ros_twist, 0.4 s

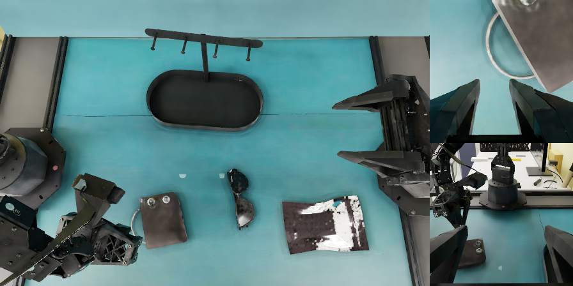R 3 -174 310, 2 100 0, 100 -2 2, 65. L -132 207 67, 21 -19 -96, -31 -94 12, 24. Camera -135 6 695, 29 1 -96, 0 -100 -1

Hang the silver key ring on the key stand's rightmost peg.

right_twist: {linear: {x: 0.000, y: 0.000, z: 0.000}, angular: {x: 0.00, y: 0.00, z: 0.00}}
right_gripper: {position: 0.065}
left_twist: {linear: {x: -0.002, y: 0.013, z: -0.015}, angular: {x: 0.02, y: -0.13, z: 0.20}}
left_gripper: {position: 0.024}
